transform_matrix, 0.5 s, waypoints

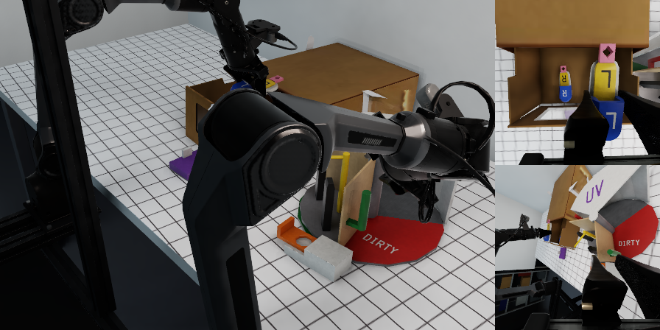R 345 -180 218, 36 73 -58, 20 -67 -72, 32. L 413 225 177, 35 -1 -93, -3 -100 0, 46. Camera -207 -587 626, 51 68 -53, 80 -60 0
right matrix: 0.910 0.198 0.364 0.345 -0.146 -0.668 0.730 -0.180 0.388 -0.717 -0.579 0.218; gripper: 0.032
left matrix: 0.935 -0.026 0.355 0.413 -0.023 -1.000 -0.012 0.225 0.355 0.003 -0.935 0.177; gripper: 0.046

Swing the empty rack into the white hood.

right matrix: 0.781 0.533 0.327 0.348 0.195 -0.704 0.683 -0.187 0.594 -0.469 -0.654 0.196
left matrix: 0.930 -0.023 0.368 0.417 -0.021 -1.000 -0.007 0.226 0.368 -0.001 -0.930 0.180; gripper: 0.000
